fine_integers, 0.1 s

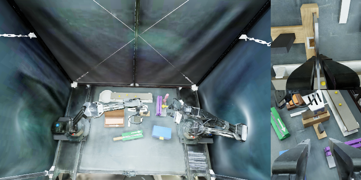R 85 -221 314, 26 73 -63, 95 -32 1, 29. L 149 -30 116, 7 0 -100, -1 100 0, 4. Camera -218 -1 1239, 44 -1 -90, 2 -100 2
8468,-22125,31402,-19960,-14440,-9635,2906,14933,-3020,11609,-105,30758,27,388

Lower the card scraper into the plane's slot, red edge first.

8754,-21568,30134,-20279,-14602,-9368,3004,15281,-3217,11285,-107,31262,-9,0
